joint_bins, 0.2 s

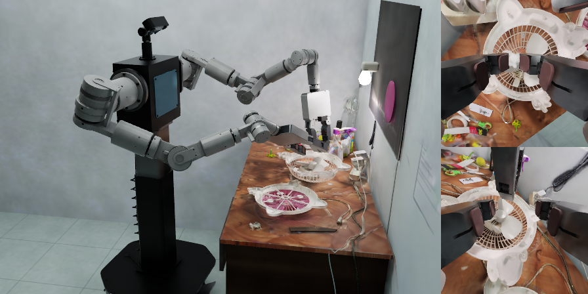R joints 156 -105 -118 -45 47 54 -52, 703 254 153, 49 72 -50, 87 -36 33, 101. L joints -156 -92 114 -58 -27 107 8, 724 328 128, 19 -14 -97, -57 -82 0, 21. Camera 947 -1678 862, -32 88 -34, 94 34 0

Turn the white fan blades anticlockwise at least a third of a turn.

129 118 127 139 121 112 134 255 128 128 128 128 128 128 128 52
